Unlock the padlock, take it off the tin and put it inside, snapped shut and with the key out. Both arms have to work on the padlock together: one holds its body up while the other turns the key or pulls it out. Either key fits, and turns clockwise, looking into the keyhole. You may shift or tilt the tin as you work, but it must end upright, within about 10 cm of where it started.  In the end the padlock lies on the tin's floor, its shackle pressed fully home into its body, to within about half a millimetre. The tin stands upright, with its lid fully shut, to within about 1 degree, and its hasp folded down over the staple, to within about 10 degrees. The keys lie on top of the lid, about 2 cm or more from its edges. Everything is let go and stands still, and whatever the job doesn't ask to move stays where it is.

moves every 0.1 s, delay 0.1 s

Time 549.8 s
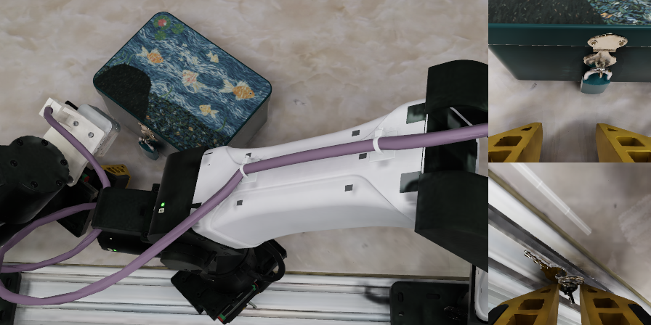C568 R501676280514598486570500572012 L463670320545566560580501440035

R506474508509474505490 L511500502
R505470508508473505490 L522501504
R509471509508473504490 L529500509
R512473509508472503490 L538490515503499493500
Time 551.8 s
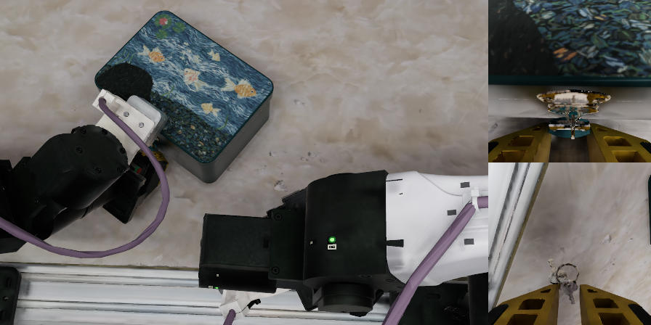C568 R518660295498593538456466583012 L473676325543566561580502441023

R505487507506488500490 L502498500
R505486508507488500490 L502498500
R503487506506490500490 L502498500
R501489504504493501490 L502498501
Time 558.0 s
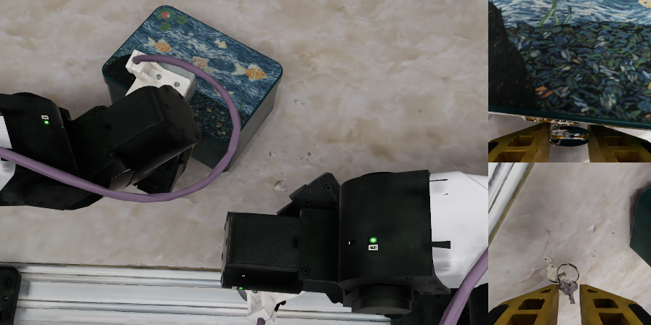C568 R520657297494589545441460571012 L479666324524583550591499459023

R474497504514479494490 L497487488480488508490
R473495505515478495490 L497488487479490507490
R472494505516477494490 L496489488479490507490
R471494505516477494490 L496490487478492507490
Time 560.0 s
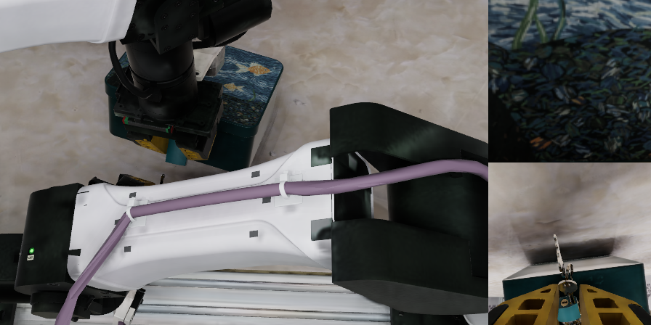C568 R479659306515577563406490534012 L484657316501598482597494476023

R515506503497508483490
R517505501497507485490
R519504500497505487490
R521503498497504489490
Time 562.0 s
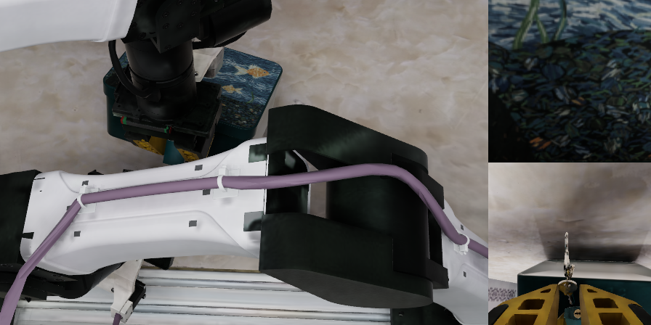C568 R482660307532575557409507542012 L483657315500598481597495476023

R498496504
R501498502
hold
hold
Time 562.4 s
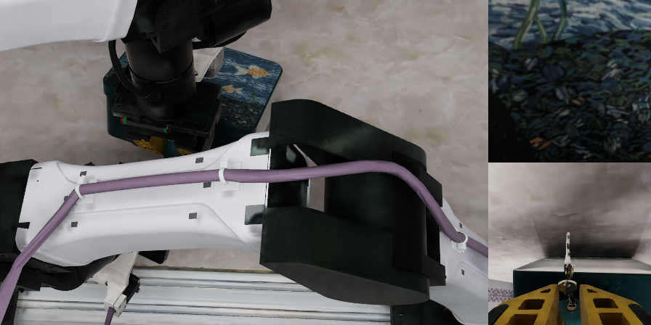C568 R482659308532576557410506543012 L483657315500598481597495476023

hold
R500498502
R501498503
R501498504
R501498504
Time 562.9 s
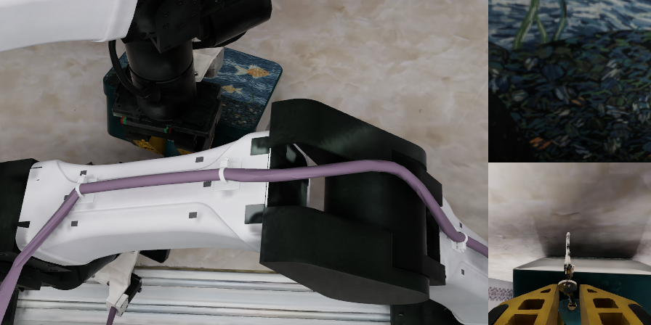C568 R482659308532576557409507542012 L483657315500598481597495476023

R501498503
R500498502
R500498501
R500498501
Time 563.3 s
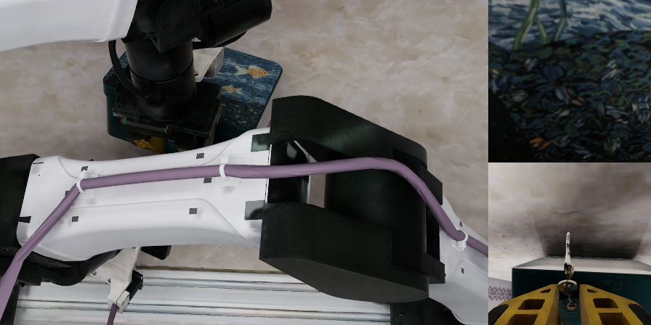C568 R482659309533576557409508541012 L483657315500598481597495476023

R500498501
R500498501
R500498501
R500498501
R500498501
R500498501
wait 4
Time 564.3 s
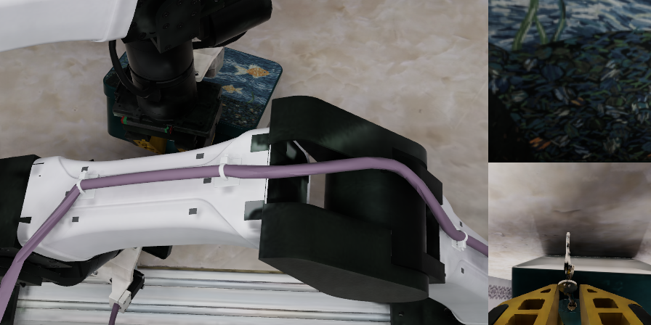C568 R482659309533575557409508541012 L483657315501598481597495476023

R499498500
hold
R500498501
R500497501
R500498502
R499498503
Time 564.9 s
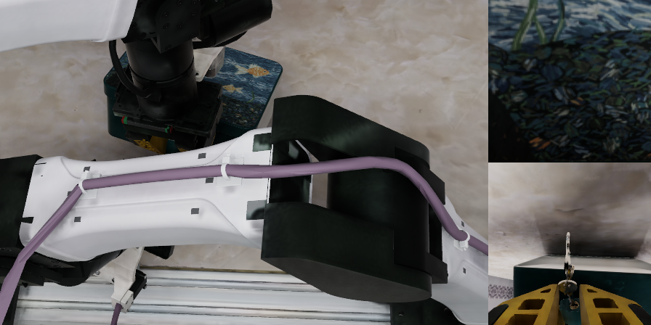C568 R483659309533575557409508541012 L483657316501598481597495476023

R499498504
R499497506
R499496507
R499496507 L498500499
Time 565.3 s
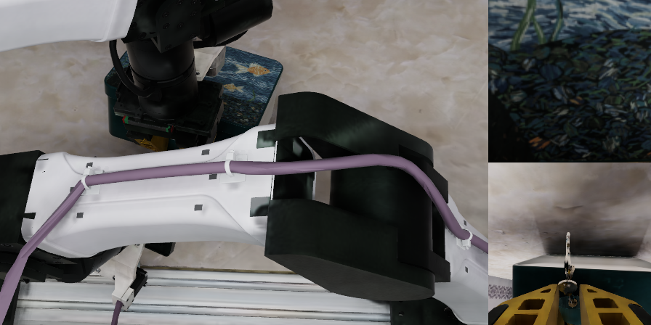C568 R483658310533575557409508541012 L484657316501598482597494476023

R499497506 L498500498
R499498504 L498500498
R499498504 L498500498
R499498503 L498500499
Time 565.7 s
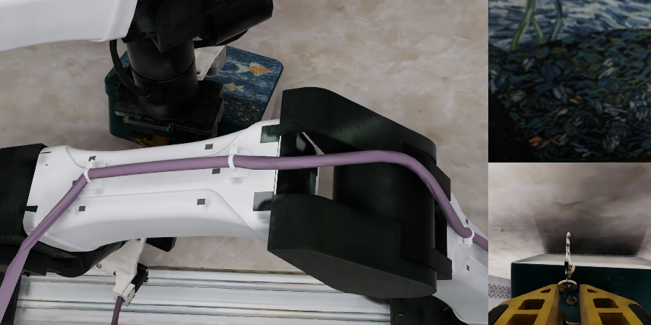C568 R483658310533575557409508541012 L484657316502598482597494476023

R499498503 L498500499
R499498504 L498500498
R499498503 L498500498
R499498503 L498500498
R499498502 L498500498
L498500498
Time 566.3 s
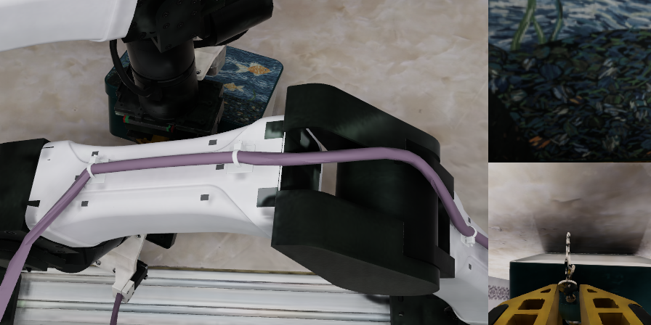C568 R483658311532576557409508541012 L484657316501598482597494476023

L498500498
L498500498
L498500498
L498500498
L498500498
L498500498
L498500498
L498500498
L498500498
L498500499
L498500498
L498500498
L499500498
L498500499
L498500499
R500499502503495497490 L498500499
R501498504505490494490 L499500498
R501498504505491494490 L499500498
R502498503504493495490
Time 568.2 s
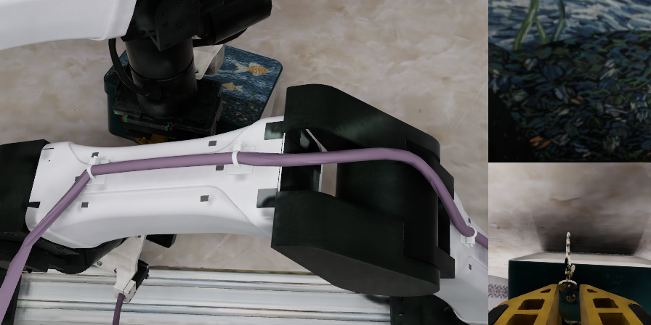C568 R483657311532575559408509538012 L484657316501598482597494476023

R502498503503496497490
R502498503503497498490
R502498503503497498490
R502498503503497498490
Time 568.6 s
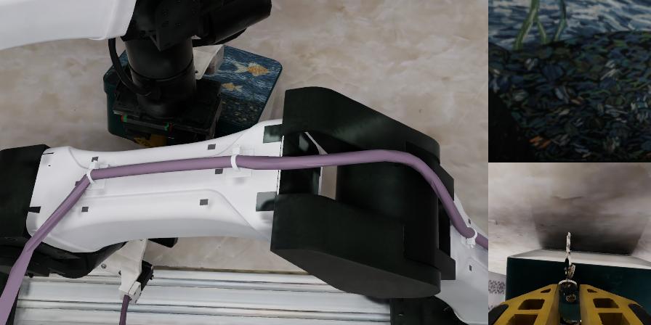C568 R483657311531574560407511536012 L483656316501598482597495476023

R502498502503498499490
R502498502
R502498502
R501498502
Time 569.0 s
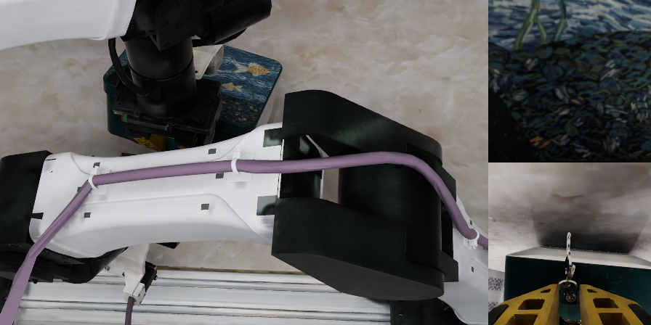C568 R483657311531572562406511534012 L483656316501598482597495476023

R502498502
R501499501
R500500500499500500490
R500500500499500500514
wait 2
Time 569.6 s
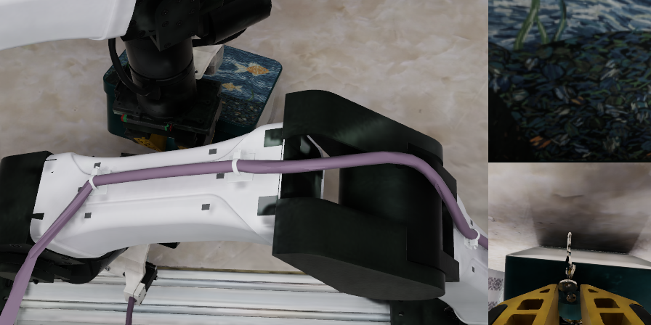C568 R483657312530572562406511533019 L483657316501598482597495476023

R500501500499501500490 L501500498
R500502499499501500490 L501500498
R502502499499501499494 L501500498
R503502498 L500500498
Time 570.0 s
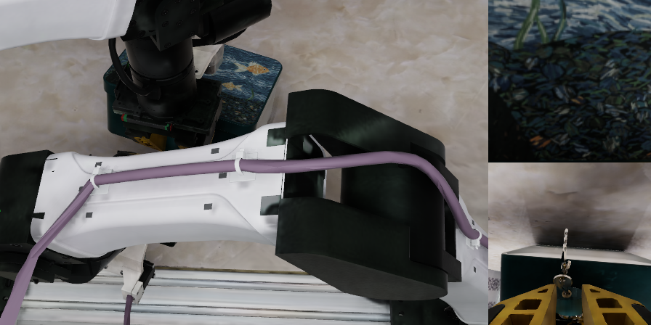C568 R482657312529572563406509533015 L483657316501598483597495476023

R503502498 L500500498
R503502498 L500500498
R503502498498501498505 L500500498
R503502498498501498505 L500500498
R503502498
R501502499
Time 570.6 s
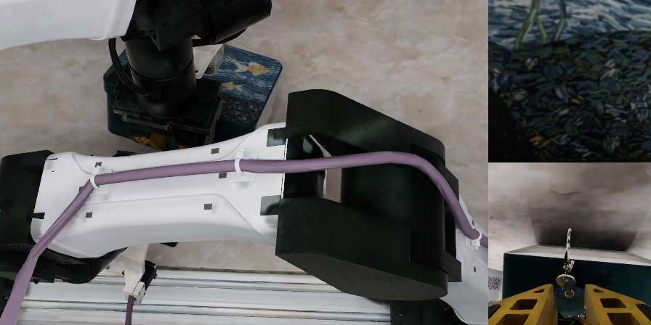C568 R483657312530572563406510533019 L483657316501598483597495476023

R501502499
R501502499
R501504498498498500500
R501505497498496501500
R501507497498494502500
R500509496499492503500 L500500498
R499509496499493502500 L498500498
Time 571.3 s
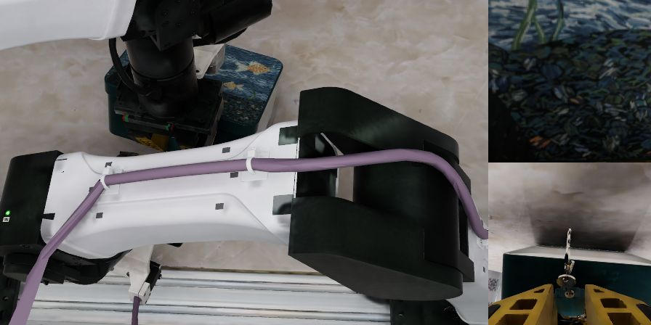C568 R483657312527573563405509530020 L484657316502598482597494476023

R498508497499495501500 L497500499
R497508497498497501500 L497501499
R497508497 L497500500
R497508497 L497500500
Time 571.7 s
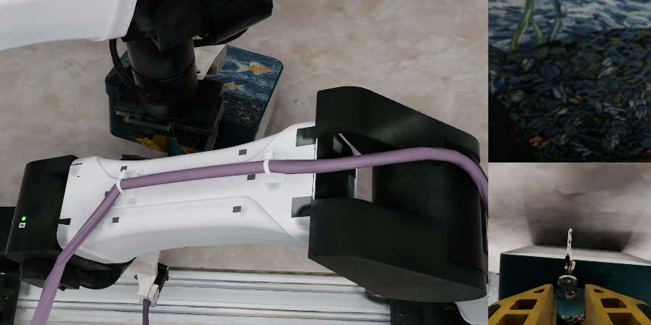C568 R484657311524573564404508526020 L484656316502598482597493476023

R497508497 L497500500
R497508497 L497500500
R497506498 L497500500
R498506498 L498500500
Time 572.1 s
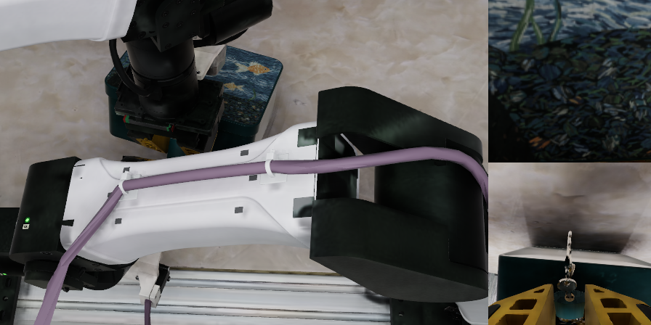C568 R484658311523573565404508525020 L484657316502598482597494476023

R498505498
R498504497
R498503497
R498502498
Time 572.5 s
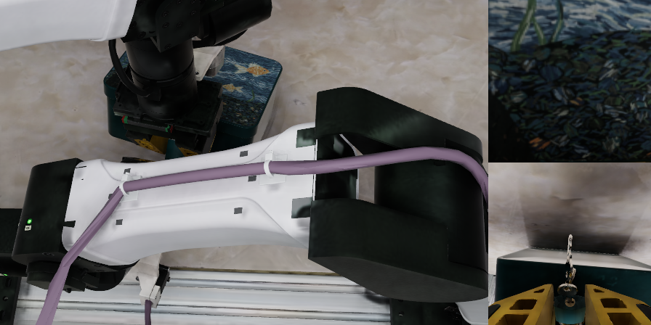C568 R483658311522573565403508525020 L484657316501598481597494476023

R499502498
R499502498
R499502498
R500501499 L501500502
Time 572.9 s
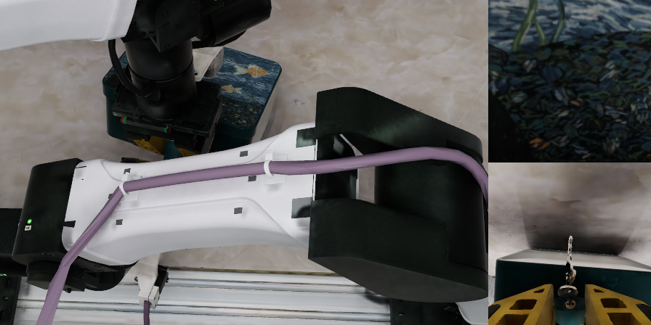C568 R483659311522574564403507525020 L483656315501598481597495476023

L501500502
L501500502
L501500502
L501500502
L501500502
L501500502
L501500502
L501500502
R499502497 L501500502
R499503496 L501500502
R498504495 L501500502
R498504494 L501500502
R498504495500501499495 L501500502
R499504496500501499495 L501500502
R499504496 L501500502
R499504496 L501500502
R499504496 L502500502
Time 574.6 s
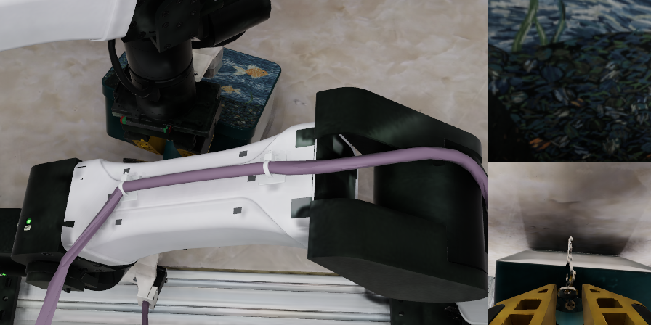C568 R483659311522574564403507525015 L483656315500598481597495476023

R499503496 L502500502
R499502496500500499495 L502500502
R499500497500500500495 L502500502
L502500502
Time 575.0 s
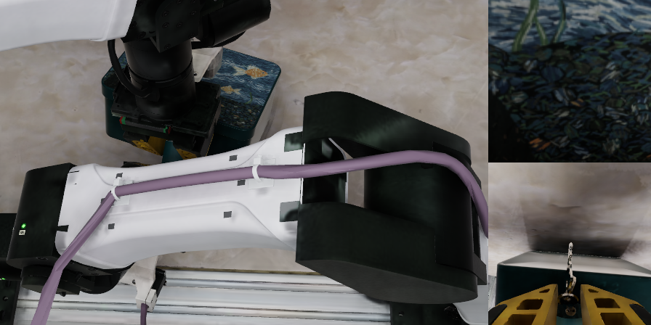C568 R483660311523573564404508526013 L483656315500598480597495476023

L503500502
L503500502
R500500499500499500487 L503500502
R500500499500499500487 L503500502
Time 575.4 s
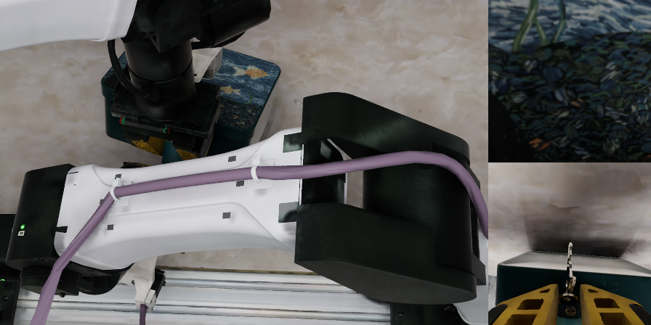C568 R483660311523573564404508526013 L483656315500598480597495476023

R500500499499499500488 L502500502
R500500499500499500488 L502500502
R500500499500499500488 L502500502
R501499502 L502500502
R501498504 L502500502
R502496507 L502500502
R502495509 L502500502
R502495509 L502500502
R502495508 L502500502
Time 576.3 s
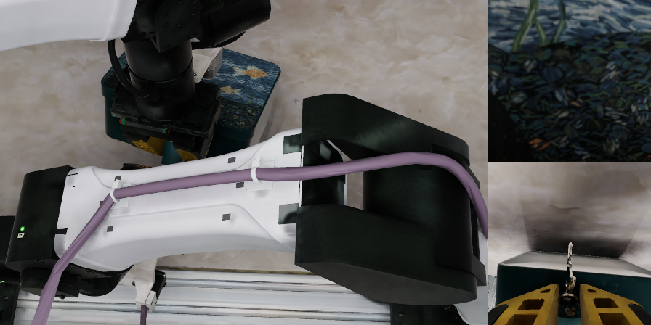C568 R483660310523573564404508525012 L483656315500598480597495476023

R501495507 L502500501
R501495507 L502500501
R501495507 L502500501
R501495507 L502500502
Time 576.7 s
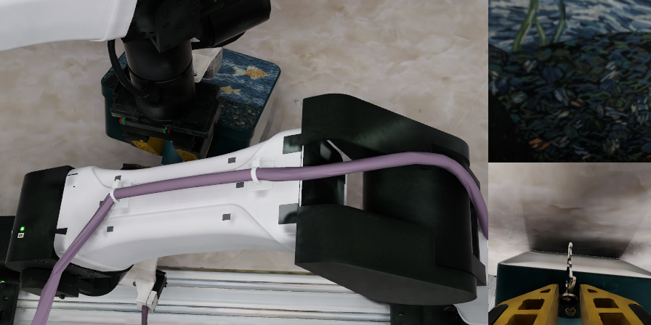C568 R483660310523573564404509525012 L483656315500598480597495476023

R501495506 L502500501
R500495505
R499495504
R497495503501501503490
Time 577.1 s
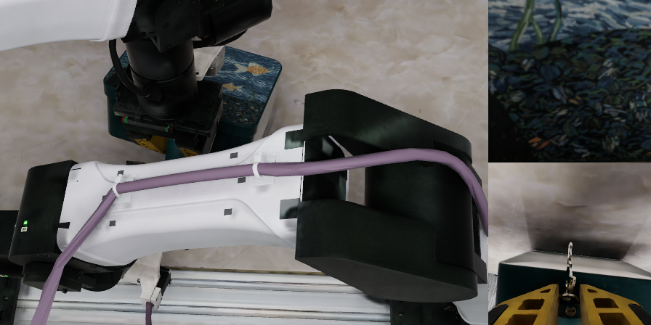C568 R484660311524573563404511524012 L484657316501598482597494476023

R497496502
R497496502 L498500499
R497496502
R497496501
R497496501
R497496501
R497496501
R498497501
R497497501
R498497501
R498497501
R498497501
R498497501
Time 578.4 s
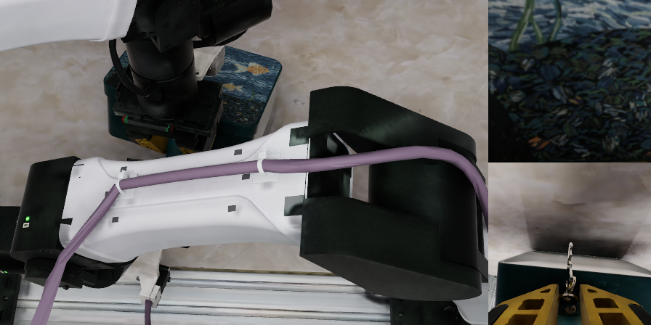C568 R484659312524574563404510525012 L484657316501598482597494476023

R498497501
R499497504
R499496506
R500497506
R500497505
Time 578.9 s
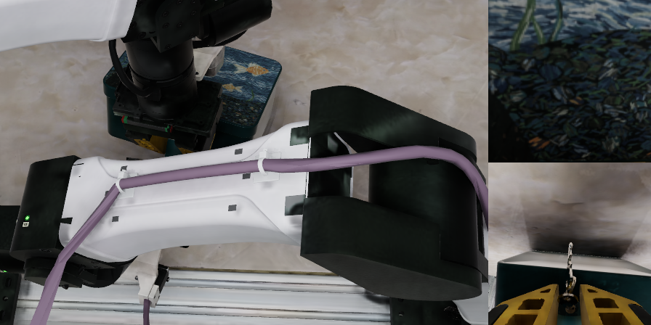C568 R483659312523574563404509526012 L483657316501598482597495476023

R500497505
R500497504
R500497504
R500497504
R500497504
R500497504
R500497503
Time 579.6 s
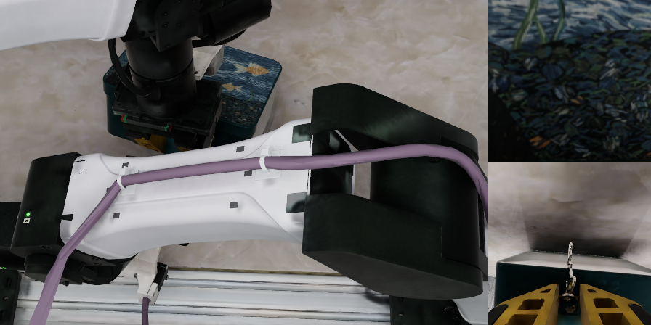C568 R483659312523574563404508526012 L483657316501598482597495476023

R501498503
R501498503 L501501498
R501498502 L501501498
R501498502 L501501497
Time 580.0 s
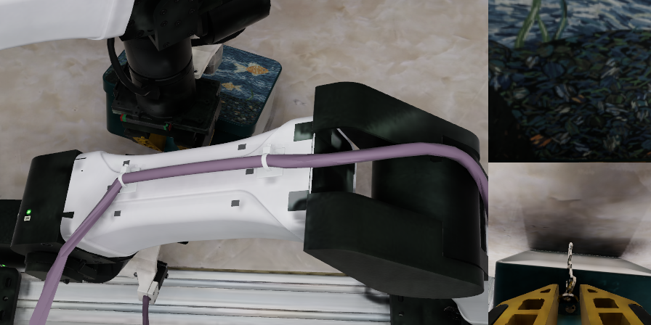C568 R483659312523574563404508525012 L483656316501598482597495476023

R501498502 L501501497
R502499503 L501501497
R503500505 L501501497
R503500505 L501501497
R503500504 L501502497
R503501503 L502502496
